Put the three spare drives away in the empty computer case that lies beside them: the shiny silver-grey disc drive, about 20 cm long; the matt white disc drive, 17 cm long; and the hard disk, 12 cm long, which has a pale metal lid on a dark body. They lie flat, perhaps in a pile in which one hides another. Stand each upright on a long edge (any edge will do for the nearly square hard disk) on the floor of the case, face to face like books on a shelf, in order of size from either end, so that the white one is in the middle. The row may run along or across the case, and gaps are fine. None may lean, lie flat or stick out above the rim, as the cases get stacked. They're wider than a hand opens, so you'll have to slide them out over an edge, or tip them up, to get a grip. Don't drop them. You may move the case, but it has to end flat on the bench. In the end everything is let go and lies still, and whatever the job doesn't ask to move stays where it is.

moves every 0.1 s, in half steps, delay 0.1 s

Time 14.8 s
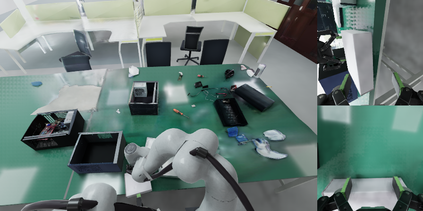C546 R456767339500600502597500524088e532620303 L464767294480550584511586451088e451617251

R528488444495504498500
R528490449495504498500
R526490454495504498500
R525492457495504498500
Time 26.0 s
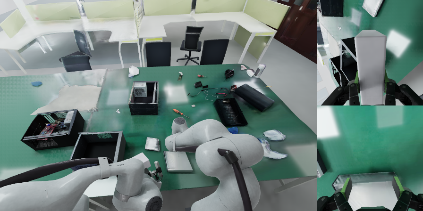C546 R530758377501600500600499497088e555611298 L461708322464572560534570437046e381607253

R505500511 L472420556481476482490
R504508509 L461426561481474478490
R504518509 L449432564481474478490
R504522509 L451442558484476479490
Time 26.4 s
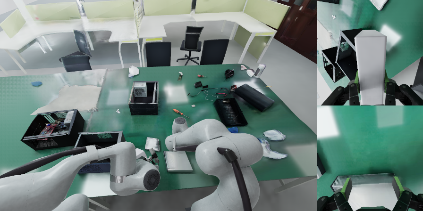C546 R530759377501600499600499497088e556612299 L456699328460579546548561436046e376609254

R505528511 L441450560485476476490
R504532514 L434456559487474475490
R502528514 L441462554490476476490
R500528515 L434468555489474474490
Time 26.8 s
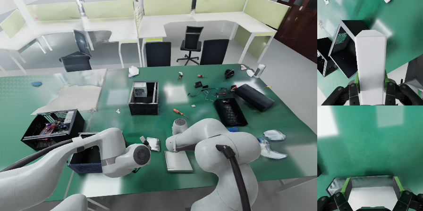C546 R531763377501600498600499498088e556613302 L447695334461586533561551440046e371611252

R499530513 L429472557490472472490
R499526513 L437474551491476475490
R498526510 L430476554493474473490
R496526506 L426478556493472473490
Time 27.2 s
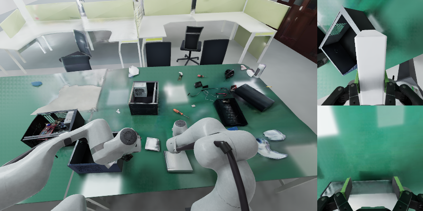C546 R531767377501600498600499499088e556615305 L436694339465591521574541446046e367613250

R494524507 L434478553495476474490
R496518500 L428480555496474471490
R495514493 L424480557498472470490
R496508491 L432480554499474472490
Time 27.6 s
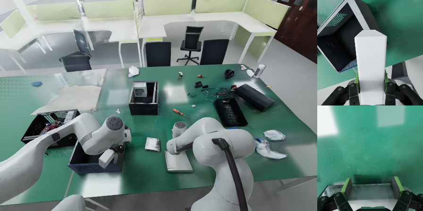C546 R531770376501600498600499499088e556617308 L425695344471595510584531456046e364615249

R497504488 L427480558500474470490
R498500486 L424480561502472469490
R500498485 L427480562504474470490
R502496484 L422480567506472469490
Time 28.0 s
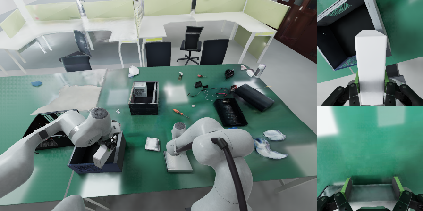C546 R530772375501600498600499499088e555617308 L414695348479598502592520467046e362617247

R503494481504502500500 L420480567508472468490
R505492481 L419480570509472470490
R505490476504504500500 L416480572511472471490
R504490470504506500500 L412480573511472471490
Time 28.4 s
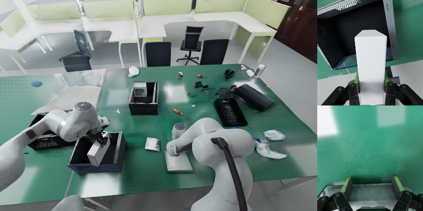C546 R530772375501600498600499499088e555617308 L402696354489599497598510481046e359618246

R506488463503506501500 L409480572512470473490
R506488454502508499500 L407480573512472477490
R507486445502508499500 L404480575514472481490
R507486445502508499500 L420480567513478485490
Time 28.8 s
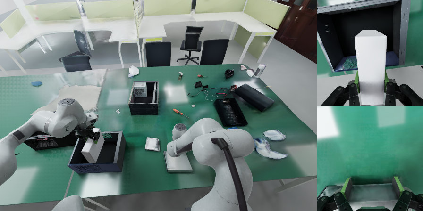C546 R530772374500600499600500496088e555617308 L390696360500600495600500494046e357620247

R507486440500510500500 L425480568514484492490
R507484436500512500500 L427480567513490494490
R508484433500512500500 L444480561512494497490
R506484430500512500500 L459480555513496499490
